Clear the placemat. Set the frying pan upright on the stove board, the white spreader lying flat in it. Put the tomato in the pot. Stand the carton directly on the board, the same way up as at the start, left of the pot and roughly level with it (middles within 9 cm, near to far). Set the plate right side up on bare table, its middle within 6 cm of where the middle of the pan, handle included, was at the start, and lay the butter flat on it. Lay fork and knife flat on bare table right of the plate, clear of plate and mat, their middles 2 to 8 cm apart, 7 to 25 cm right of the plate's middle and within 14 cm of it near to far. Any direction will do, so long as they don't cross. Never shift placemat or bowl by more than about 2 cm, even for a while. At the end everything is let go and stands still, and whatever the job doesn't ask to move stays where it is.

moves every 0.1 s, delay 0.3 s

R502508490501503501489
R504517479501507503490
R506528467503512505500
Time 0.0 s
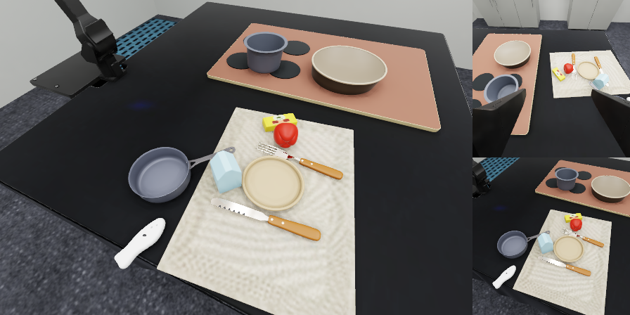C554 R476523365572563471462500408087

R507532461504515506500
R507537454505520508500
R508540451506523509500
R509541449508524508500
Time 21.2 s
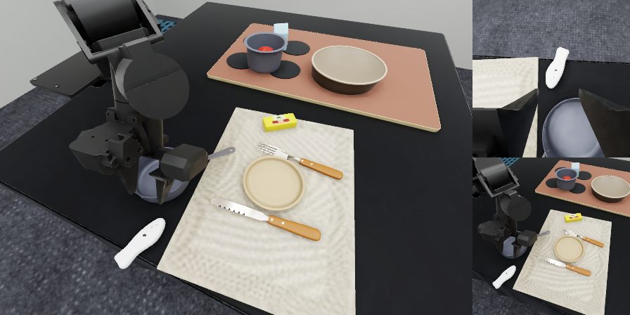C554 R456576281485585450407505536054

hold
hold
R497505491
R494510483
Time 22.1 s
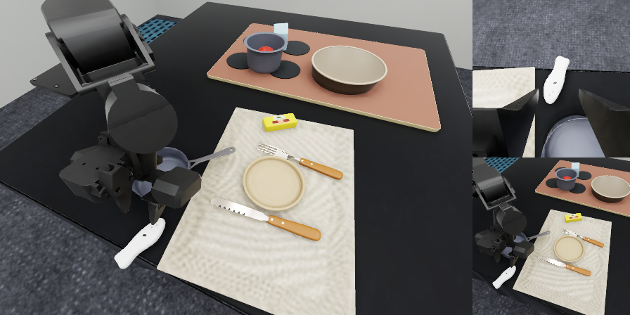C554 R454583273485585450407505536054

R500516495
R500508498
R500503500
hold
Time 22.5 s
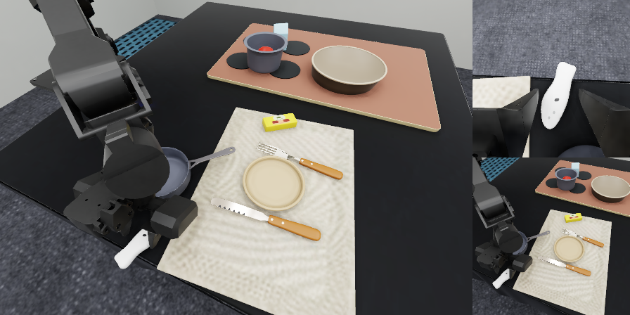C554 R453591268485585450407505536054

hold
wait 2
R500500500500500500460
R499500500500500500460
R500500500500500500461
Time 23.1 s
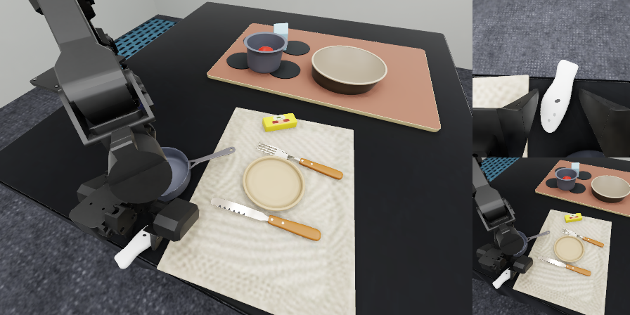C554 R453591268485585450407505536047

R500500500500500500473
R501500500500500500473
R500500500500500500473
hold
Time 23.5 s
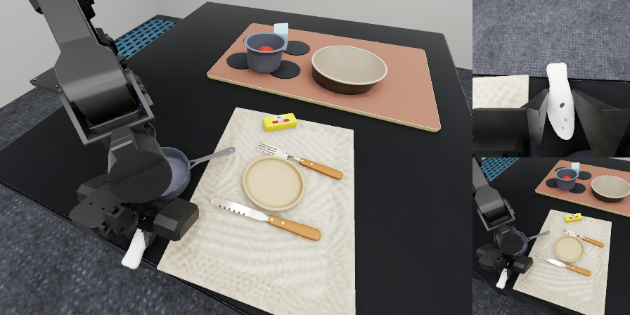C554 R453591268485585450407505536029

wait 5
R500492501
R499483501
R499472506
R500467511500498500490
R501469528500496500490
R501473543500495500490
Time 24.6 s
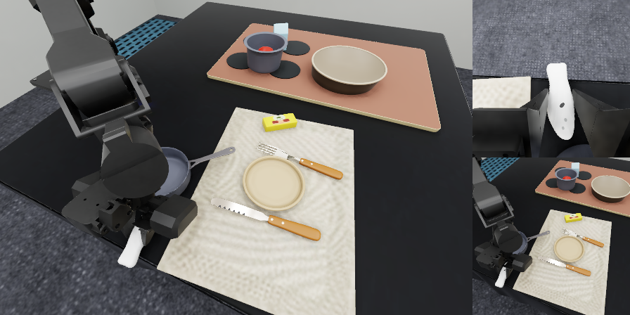C554 R452585269485585450407505536029

R503483552501495500490
R503488552501495500490
R503498546500496500490
R503504539
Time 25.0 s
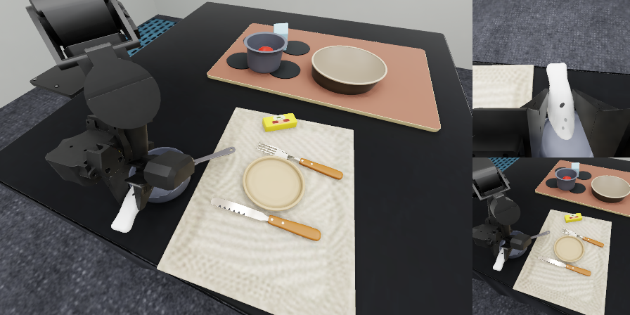C554 R453574284488585449405505530029

R502514523
R501520510
R500513502
R500505500
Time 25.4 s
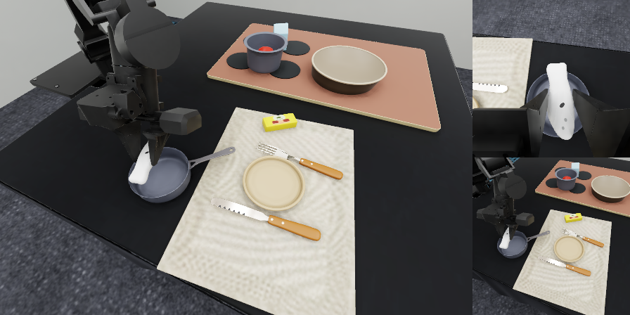C554 R455574299491585448404505526029

hold
hold
R499509500
R499519499
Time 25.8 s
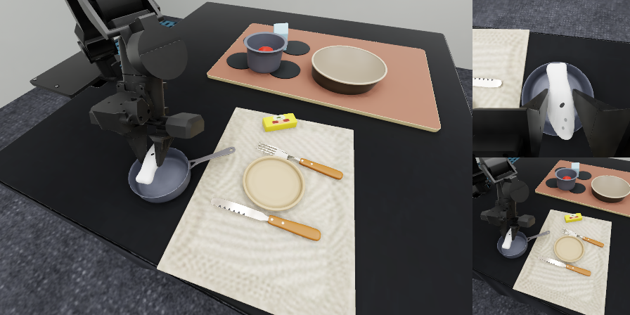C554 R455578300491585448404505527029

R499525500
R500525499
R500519500
R501515500
R501508500
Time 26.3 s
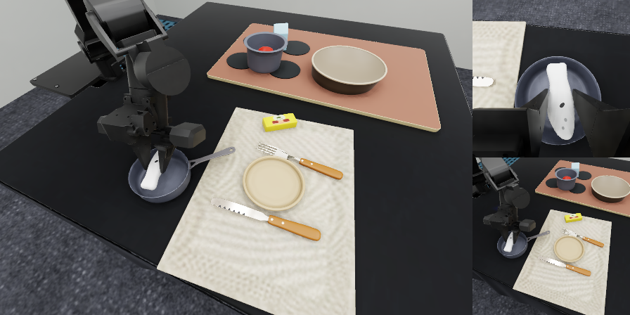C554 R454586300490585448404505527029

R500503500
hold
hold
R500500500500499500514
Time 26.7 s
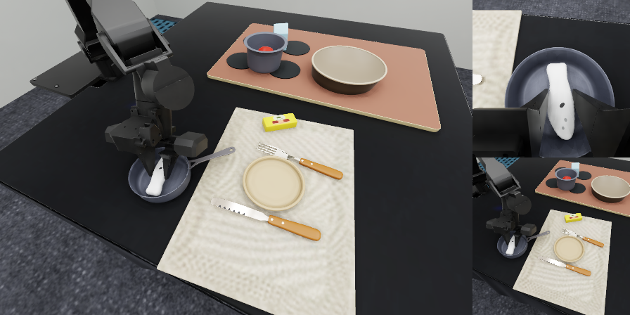C554 R454590300490585448404505527029

R500500500500499500510
R498491500500500500509
R498482500
R495475500502493500500
R493473501505485500500
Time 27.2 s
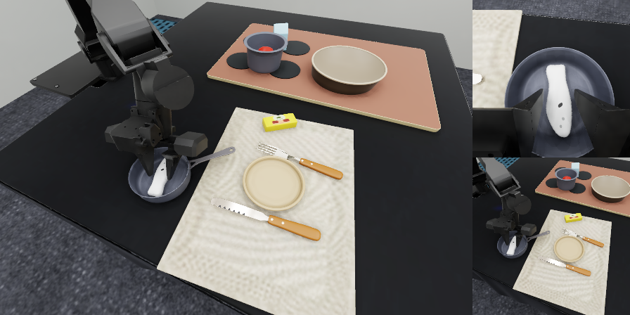C554 R454589300491585448404505526034

R491475501506478500500
R489479500507475500500
R486484500507474500500
R485487501508475501500
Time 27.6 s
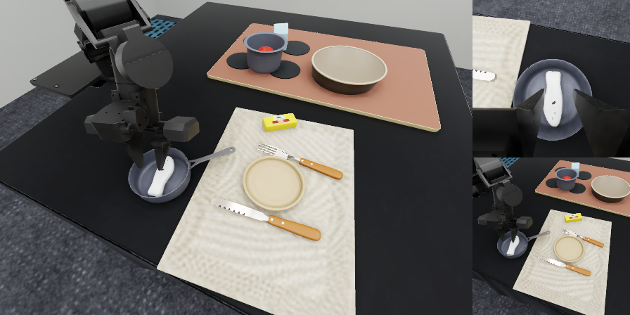C554 R451578300502588453400505506038

R482490500507475502500
R480493500507474502500
R478498500506475502500
R477501500506477503500
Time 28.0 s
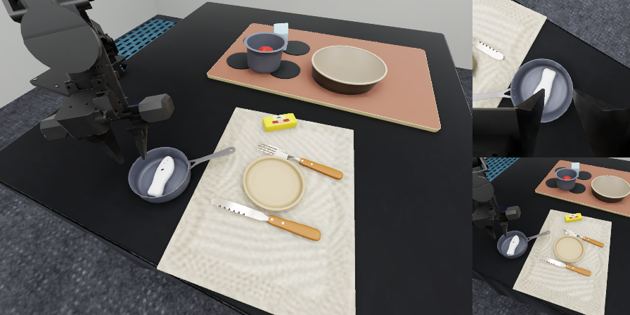C554 R445573299515593466404506472038

R487502500503486502500
R496500500501495500500
hold
hold
